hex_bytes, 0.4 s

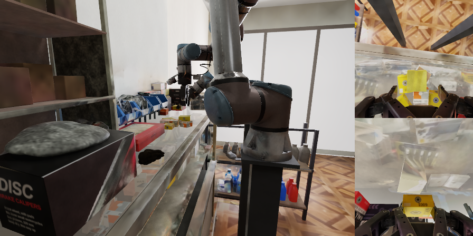R 12 204 1479, -68 71 19, -27 0 -96, 55. L 41 148 1132, 1 100 -3, -16 -2 -99, 88. Camera 264, 0 19 98, 100 0 0

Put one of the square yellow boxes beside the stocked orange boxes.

90180A8D77DD7FC821D3B806804A1F800800800000
